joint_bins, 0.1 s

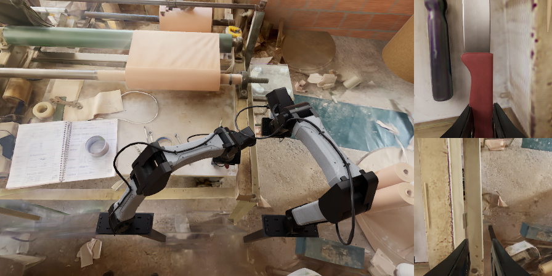R joints 19 88 80 -65 7 20, 319 -232 182, 32 -2 -95, -4 -100 1, 23. L joints -60 125 106 -60 -6 -53, 247 -74 73, 18 -9 -98, -12 -99 7, 20. Camera -102 19 927, 46 -1 -89, 1 -100 2

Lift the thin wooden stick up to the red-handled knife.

128 128 127 129 128 128 62 128 129 125 132 128 127 0
